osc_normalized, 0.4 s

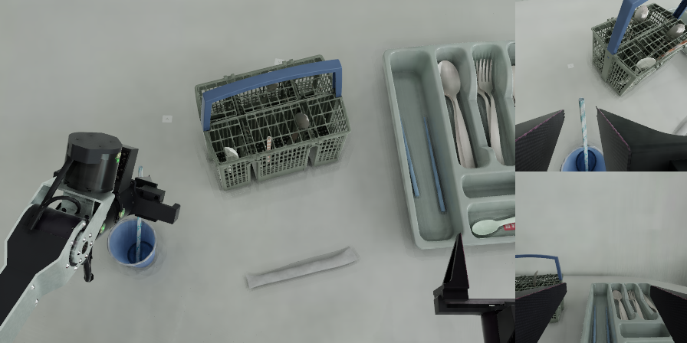R 236 -303 218, 100 -4 1, -4 -100 0, 89. L 357 168 177, 57 -20 -80, -34 -94 -1, 31. Camera 40 7 969, 38 -1 -93, -4 -100 0

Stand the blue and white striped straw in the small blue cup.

[0.000, 0.000, 0.000, 0.000, 0.000, 0.000, -1.00, -0.042, 0.014, 0.066, 0.001, 0.002, 0.000, 0.29]
